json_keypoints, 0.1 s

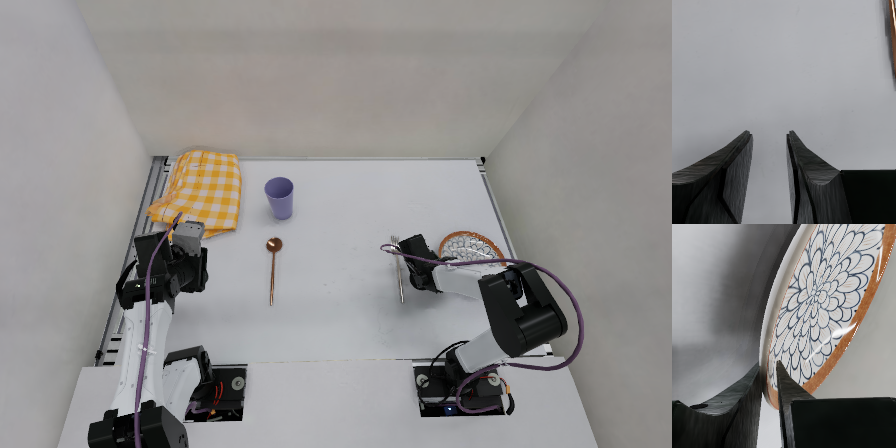R 263 -338 36, 50 -54 -68, 37 -57 73, 9. L 226 318 136, 68 -12 -72, -17 -99 0, 26. Camera -192 15 950, 57 -3 -82, -2 -100 2
{"right": {"points": [203.0, -273.4, 117.0, 257.6, -329.7, 25.0, 268.3, -346.2, 46.1]}, "left": {"points": [144.1, 332.4, 222.3, 222.2, 295.4, 135.9, 229.9, 341.0, 135.8]}}

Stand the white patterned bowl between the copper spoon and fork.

{"right": {"points": [204.8, -271.0, 138.4, 262.2, -332.0, 51.8, 269.3, -343.2, 66.8]}, "left": {"points": [147.5, 332.1, 224.1, 226.2, 294.6, 138.5, 234.0, 340.1, 138.1]}}
